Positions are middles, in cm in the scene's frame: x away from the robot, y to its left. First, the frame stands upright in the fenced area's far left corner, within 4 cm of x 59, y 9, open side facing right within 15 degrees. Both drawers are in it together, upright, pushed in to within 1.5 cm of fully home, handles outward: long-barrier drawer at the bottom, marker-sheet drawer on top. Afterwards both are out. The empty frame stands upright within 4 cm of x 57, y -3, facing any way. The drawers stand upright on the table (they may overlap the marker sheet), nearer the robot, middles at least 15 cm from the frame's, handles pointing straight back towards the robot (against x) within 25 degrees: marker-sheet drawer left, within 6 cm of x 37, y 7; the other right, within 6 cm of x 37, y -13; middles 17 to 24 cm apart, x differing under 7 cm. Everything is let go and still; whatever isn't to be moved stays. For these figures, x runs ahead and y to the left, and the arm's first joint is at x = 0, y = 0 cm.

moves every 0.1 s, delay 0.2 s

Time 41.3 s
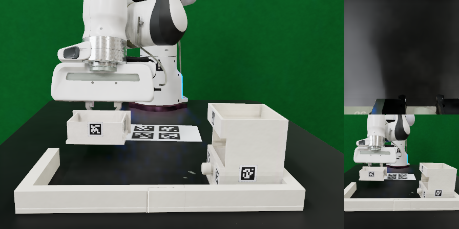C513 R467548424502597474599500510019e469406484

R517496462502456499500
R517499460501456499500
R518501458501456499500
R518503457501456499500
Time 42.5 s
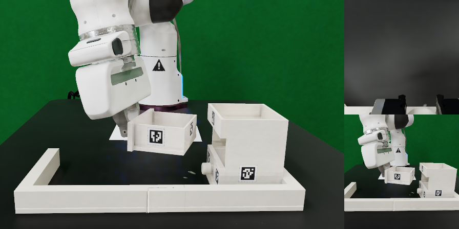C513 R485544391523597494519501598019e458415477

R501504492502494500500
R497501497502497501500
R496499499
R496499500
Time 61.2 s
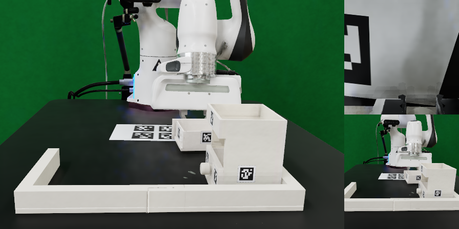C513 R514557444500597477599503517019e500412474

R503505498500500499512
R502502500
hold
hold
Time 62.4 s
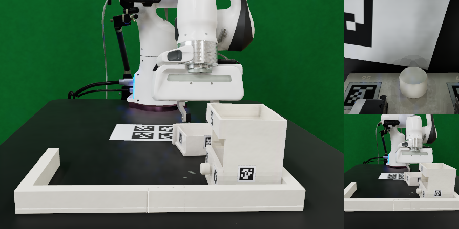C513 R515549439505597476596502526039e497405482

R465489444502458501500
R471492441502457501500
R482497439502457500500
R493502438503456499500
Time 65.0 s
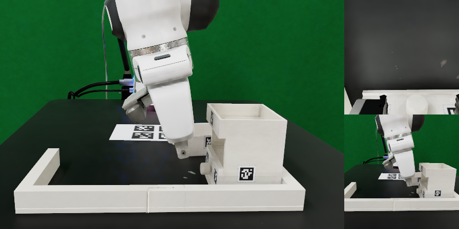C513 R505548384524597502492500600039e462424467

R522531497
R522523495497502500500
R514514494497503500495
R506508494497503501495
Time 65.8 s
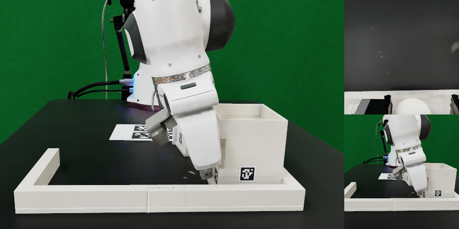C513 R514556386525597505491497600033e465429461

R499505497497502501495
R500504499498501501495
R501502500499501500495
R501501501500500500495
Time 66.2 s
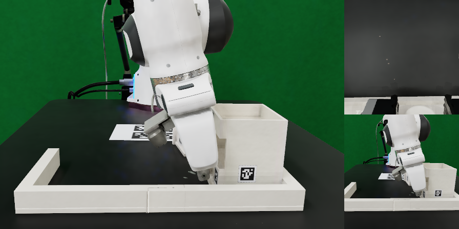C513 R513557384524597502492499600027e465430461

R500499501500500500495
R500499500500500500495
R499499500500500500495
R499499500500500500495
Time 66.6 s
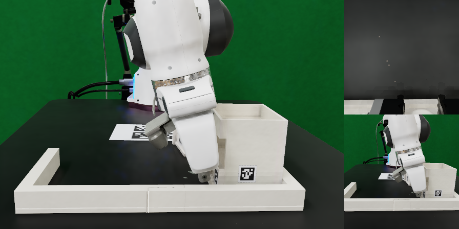C513 R513558384524597502493500600020e466430461

R499499500500500500495
R499499501500500500495
R488498501500500500509
R477498502
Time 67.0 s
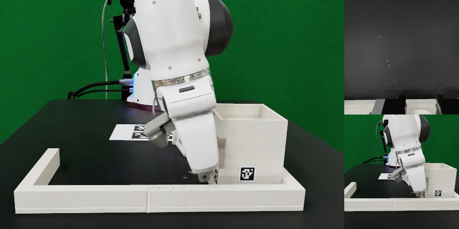C513 R513558384524597502493500600019e465430461

R463497501
R454497501
R462497502
R466497503
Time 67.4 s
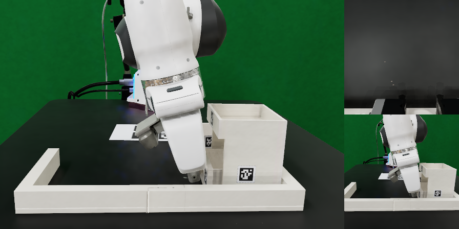C513 R508558384524597501495501600019e463430462

R473497504502497500500
R476497505502497500500
R479497505502497500500
R481496504502497500500
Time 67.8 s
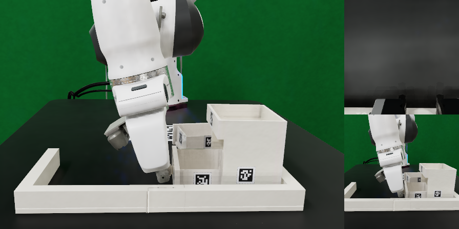C513 R497558383524597499496502600019e458430464

R484496504503497500500
R486496504503497500500
R487496503503497500500
R488496502502497500500
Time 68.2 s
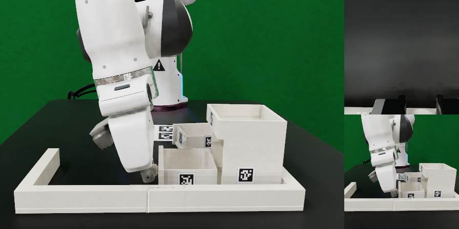C513 R492558383524597499496502600019e456430465

R488496502502497500500
R488496502503497500500
R491496502503497500500
R494496502503497500500
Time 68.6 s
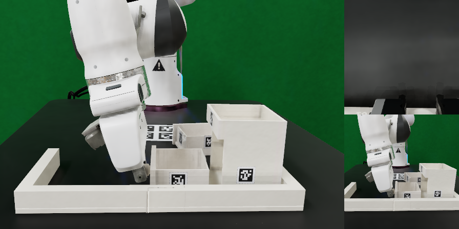C513 R489558383524597499496502600019e455430466

R496496502502497499500
R497496502502497499500
R497496502502497499500
R498496502502498499500
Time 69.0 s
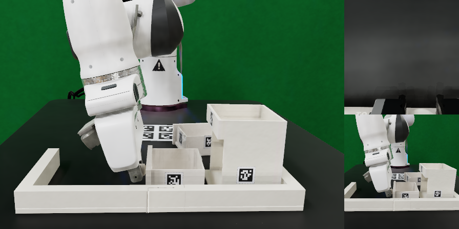C513 R488558383524597499495502600019e454430466

R500496501
R502496501
R503497500
R502498500
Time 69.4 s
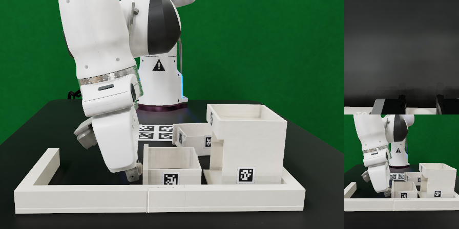C513 R487558383523597501493500600019e454430466

R501498501
hold
hold
hold
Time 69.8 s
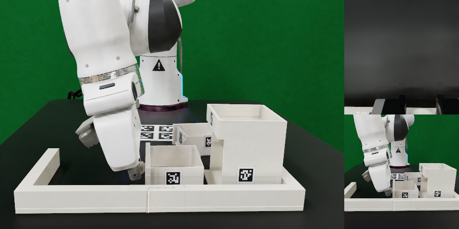C513 R487557383525597502493500600019e454430466

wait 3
R497496512500509500506
R493491523500519500500
R488488536499530501500
R485485545498537502500
R483488551498541503500
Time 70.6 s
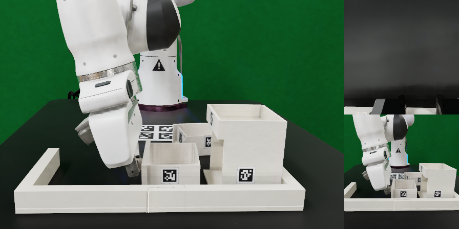C513 R486556386526597501502499600019e454428468

R482490554498543503500
R482492554498543503500
R482493553498544503500
R482494552498544503500
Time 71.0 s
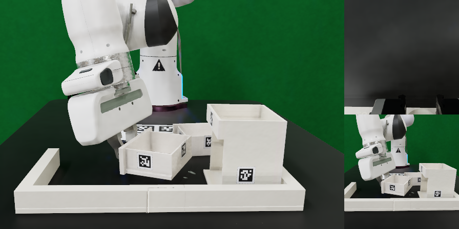C513 R482554399524597492540498592019e456419475

R483494550498544504500
R485494549498543504500
R486493547498543504500
R486493546498543503500
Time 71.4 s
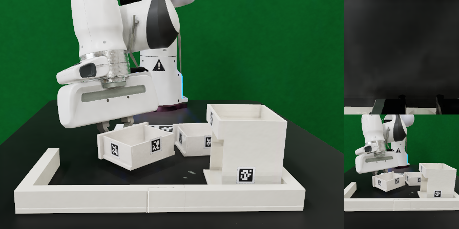C513 R475555415517597484575498566019e461412479

R485493546498543503500
R485498544498540503500
R486502541498538503500
R491510526497527502500
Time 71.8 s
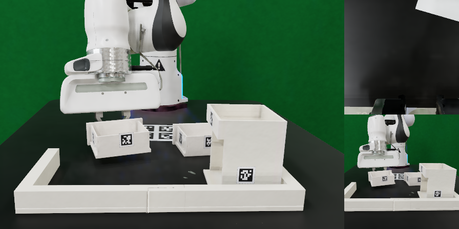C513 R470555429507598480596500529019e466409481

R496516513497516502500
R499515501497508501500
R501513496497505501500
R501509493497503501500
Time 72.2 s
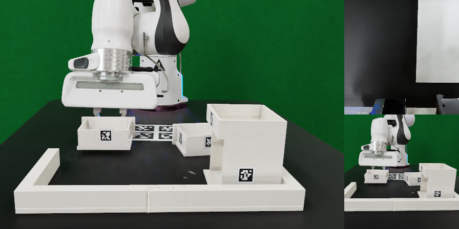C513 R467556439499598479600502504019e466409480

R501506491497503501500
R501505490497502501500
R501505490497502501500
R501505491498501500522
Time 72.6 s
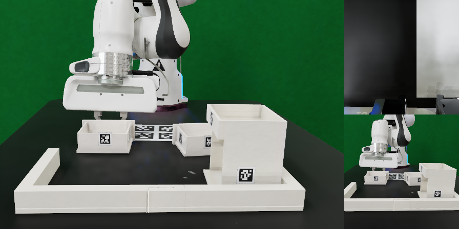C513 R467558440499598479600502502019e465411478

R501505494499501500522
R500504497499500500512
hold
hold
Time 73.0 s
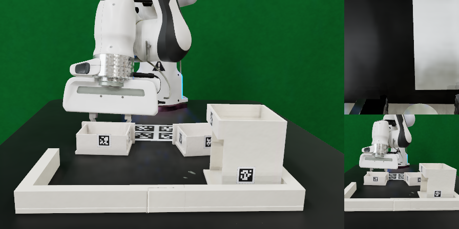C513 R467559438498597477600503501039e466413476

hold
R501486507
R501473514
R505453509501500499500
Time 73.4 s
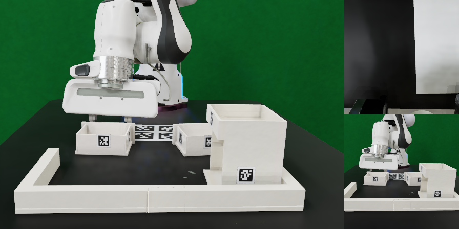C513 R467560438497597476600503500039e465413476

R509436503502500499500
R520432485505499499500
R528434471507498501500
R536439461508498501500
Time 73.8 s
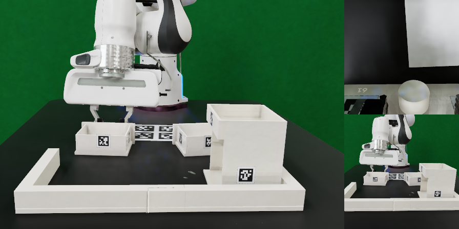C513 R469552436499597476600501500039e470407483

R545443451508499500500e546477546
R550448443509499499500e530485533
R550451439510500499500
R549462441510500499506
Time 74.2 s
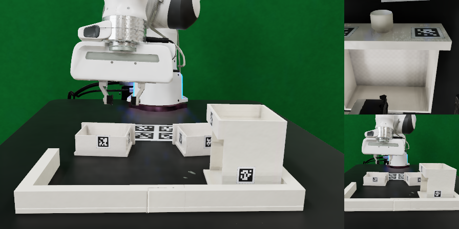C513 R477538426499598481600502503039e485398495

R547475445510500499506
R548489448510499500510
R550499448510499500507
R553506447511499500509
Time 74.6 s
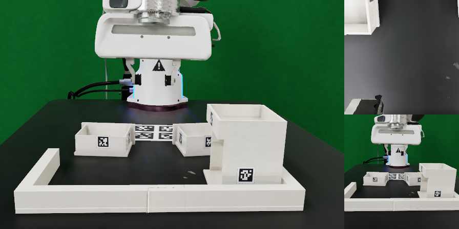C513 R495525406500599488600500504048e492397496

R555509446511499500506
R548509453510499500506
R540508459509499500500
R525506474507500500500
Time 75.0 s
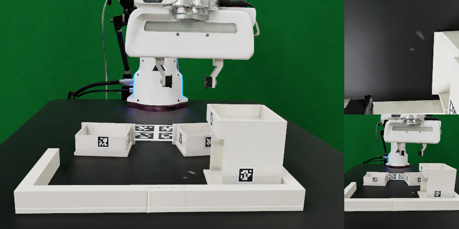C513 R509525393500600493600500505057e496401488

R513504487506500500500
R506502496505501500500
R503499502504501500500
R503498503504500499500
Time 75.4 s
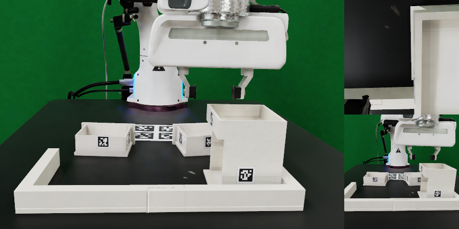C513 R516527385500600497600501506059e499406480

R503497504504500499500
R503498504503500499500
R502498503
R501499502
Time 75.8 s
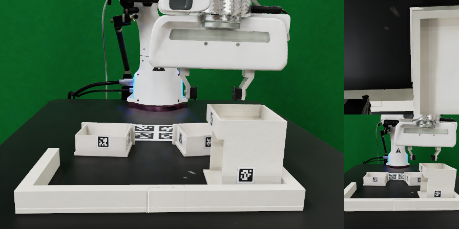C513 R517527385499600499600501506059e500407480

hold
hold
hold
hold
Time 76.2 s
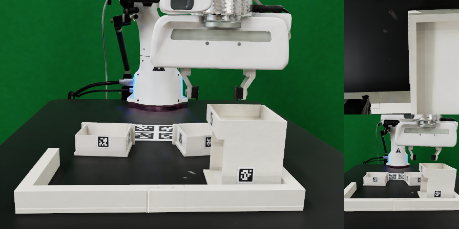C513 R517527385500600500600500506059e499407479

hold
R500505500
R499512498
R498519497
